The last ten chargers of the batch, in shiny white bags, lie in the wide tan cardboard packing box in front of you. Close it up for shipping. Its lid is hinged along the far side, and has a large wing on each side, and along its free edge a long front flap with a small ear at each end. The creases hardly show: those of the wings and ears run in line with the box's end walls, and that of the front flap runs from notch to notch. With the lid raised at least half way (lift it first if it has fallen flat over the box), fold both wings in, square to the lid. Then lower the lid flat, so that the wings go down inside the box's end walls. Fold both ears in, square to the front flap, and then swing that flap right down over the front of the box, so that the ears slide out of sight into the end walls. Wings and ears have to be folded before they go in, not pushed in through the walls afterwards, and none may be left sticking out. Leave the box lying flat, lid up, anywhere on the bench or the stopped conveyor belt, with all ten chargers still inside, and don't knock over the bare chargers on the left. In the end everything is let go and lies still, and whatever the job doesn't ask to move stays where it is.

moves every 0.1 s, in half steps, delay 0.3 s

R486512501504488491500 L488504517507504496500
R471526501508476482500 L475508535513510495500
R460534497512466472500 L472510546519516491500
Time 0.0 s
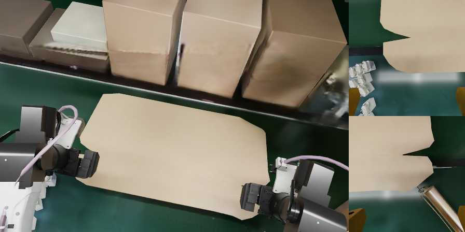C554 R572664306510588546598498481094 L446663330509587549598500481094

R459530491513462468500 L476510547520522491500
R461530491512462464500 L479512548520526489500
R463534492510460465500 L481512548522528489500
R464538494510462463500 L483512549522528489500
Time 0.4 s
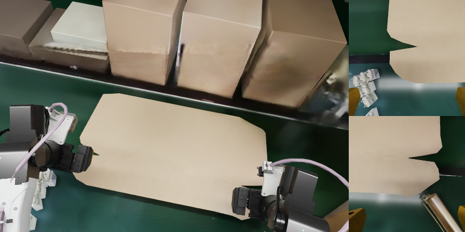C554 R567668307511585552599492492094 L441665336511583555598499481094

R466538494510462463500 L485510549522528491500
R466536494510462463500 L485508549524528490500
R466536496512462462500 L482508547524528488500
R466536496512462462500 L482508547524528488500
